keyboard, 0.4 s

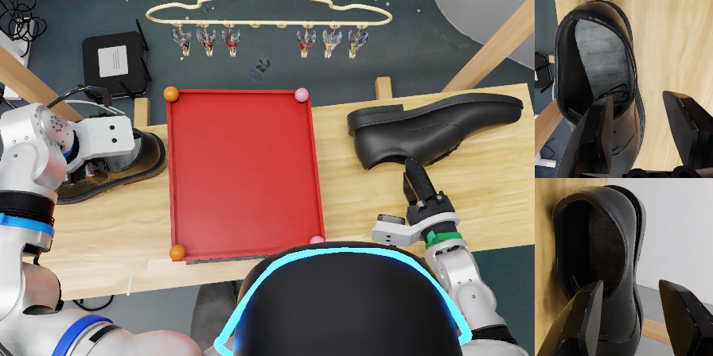R 224 702 166, -24 31 92, -18 -94 27, 41. L -250 668 168, 14 99 2, 24 -1 -97, 39. Camera 794, 0 98 22, 100 0 0

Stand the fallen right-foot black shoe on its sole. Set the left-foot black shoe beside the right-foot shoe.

R> a1 f2 w6 x1 L> d1 f5 x1
